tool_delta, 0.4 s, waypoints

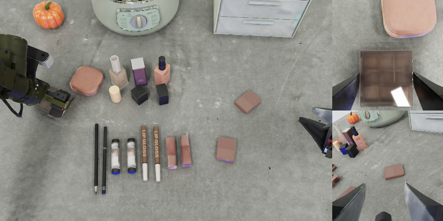R 293 586 305, -66 38 65, 75 29 59, 47. L -274 671 392, 15 93 32, 91 0 -42, 66. Camera 703, 0 88 48, 100 0 0

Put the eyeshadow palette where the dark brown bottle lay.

R500500500500500500501 L495503511499501501459
